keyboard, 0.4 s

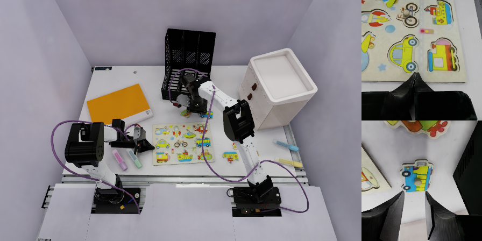R 104 913 590, 2 99 12, 10 -12 99, 30. L -154 933 394, 96 29 6, 9 -11 -99, 0. Camera 957, -2 86 51, 100 2 0

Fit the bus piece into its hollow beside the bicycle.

R> d1 f9 x1 L> a1 r1 w1
